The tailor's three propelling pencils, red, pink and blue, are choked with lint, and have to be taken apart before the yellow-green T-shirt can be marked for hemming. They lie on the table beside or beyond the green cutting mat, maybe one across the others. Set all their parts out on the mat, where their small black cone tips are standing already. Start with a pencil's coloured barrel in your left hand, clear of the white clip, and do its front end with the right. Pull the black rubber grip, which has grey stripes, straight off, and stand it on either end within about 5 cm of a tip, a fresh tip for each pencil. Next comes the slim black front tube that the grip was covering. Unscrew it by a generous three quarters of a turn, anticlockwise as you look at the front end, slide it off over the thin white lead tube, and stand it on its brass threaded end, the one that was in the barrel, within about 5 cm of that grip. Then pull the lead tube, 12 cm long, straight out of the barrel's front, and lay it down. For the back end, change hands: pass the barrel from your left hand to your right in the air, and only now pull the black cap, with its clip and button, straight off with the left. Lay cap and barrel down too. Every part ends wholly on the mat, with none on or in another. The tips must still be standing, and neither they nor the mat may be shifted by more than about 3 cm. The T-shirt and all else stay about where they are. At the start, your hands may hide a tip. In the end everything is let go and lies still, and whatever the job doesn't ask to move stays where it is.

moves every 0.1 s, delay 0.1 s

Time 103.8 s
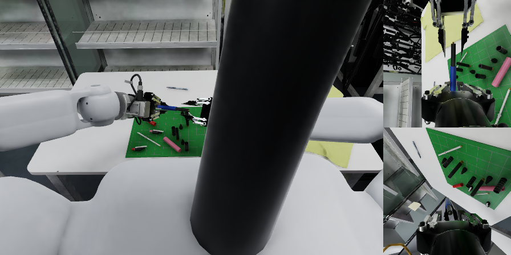C545 R486635411417529548479564426035e624582337 L473643418545562564489575435014e376568313

hold
R499499500494496504500 L501503500497501493490
R498496499489492509500 L502506499494501486490
R501492505485493515500 L499510501491499479490
R501492505482494519500 L502511499489498475490
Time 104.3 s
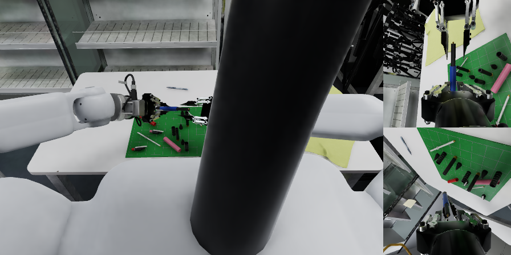C545 R485634410411526537480552417036e624582337 L475644417555558560499572431014e375569312

R501495505484498518500 L500512499489498477490
R501496505486501517500 L502511498489498479490
R500498501492500509500 L499507501494498488490
R501502501 L499505501498500497490
Re501504498
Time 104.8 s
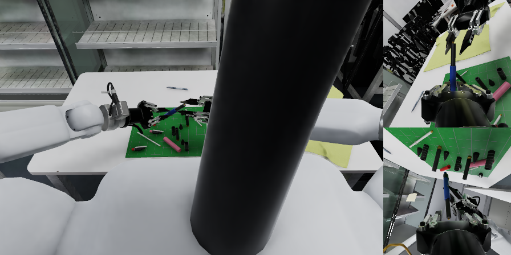C545 R485632410405511530474526407036e623587338 L477648417571545554523558422014e375574310

Re501504498
hold
hold
hold
hold
